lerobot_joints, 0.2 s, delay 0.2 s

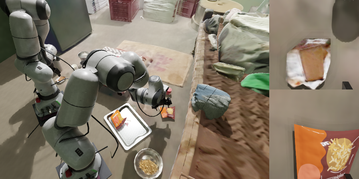R joints 14 35 -12 -123 -20 171 -34, 619 -261 89, 26 -15 -95, 81 -51 30, 88. L joints 22 18 40 -157 -80 164 110, 100 616 93, 12 5 -99, 46 -89 1, 88. Camera 73 -608 1008, 41 52 -75, 79 -62 0
{"right_j1.pos": 13.6, "right_j2.pos": 35.4, "right_j3.pos": -11.9, "right_j4.pos": -122.8, "right_j5.pos": -19.7, "right_j6.pos": 171.2, "right_j7.pos": -34.5, "right_grip.pos": 100, "left_j1.pos": 21.7, "left_j2.pos": 18.3, "left_j3.pos": 40.1, "left_j4.pos": -156.9, "left_j5.pos": -79.5, "left_j6.pos": 164.1, "left_j7.pos": 109.9, "left_grip.pos": 100}

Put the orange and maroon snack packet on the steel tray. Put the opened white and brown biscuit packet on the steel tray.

{"right_j1.pos": 15.5, "right_j2.pos": 36.4, "right_j3.pos": -14.4, "right_j4.pos": -121.7, "right_j5.pos": -21.2, "right_j6.pos": 171.7, "right_j7.pos": -33.0, "right_grip.pos": 100, "left_j1.pos": 21.7, "left_j2.pos": 18.3, "left_j3.pos": 40.1, "left_j4.pos": -156.9, "left_j5.pos": -79.5, "left_j6.pos": 164.1, "left_j7.pos": 109.9, "left_grip.pos": 99}
